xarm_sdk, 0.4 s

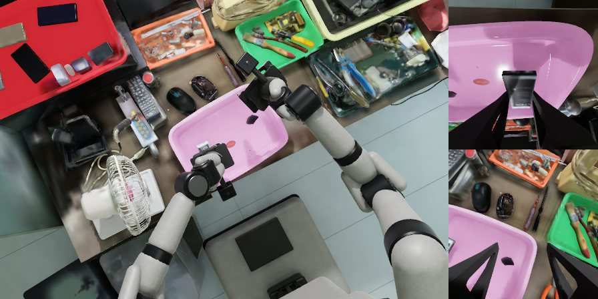R 562 -139 123, 52 24 -82, 42 -91 -1, 77. L 447 46 45, 29 1 -96, 1 100 2, 35. Camera 320 58 1102, 12 -6 -99, -46 -89 0
right.set_servo_cartesian([562.1, -139.3, 123.2, -179.5, -35.2, 24.3])
right.set_gripper_position(723)
left.set_servo_cartesian([446.6, 46.1, 45.2, 179.1, 16.8, 178.9])
left.set_gripper_position(327)

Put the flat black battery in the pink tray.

right.set_servo_cartesian([562.1, -139.4, 123.2, -179.5, -35.2, 24.3])
right.set_gripper_position(735)
left.set_servo_cartesian([449.8, 41.7, 30.9, 179.8, 17.0, 179.1])
left.set_gripper_position(191)
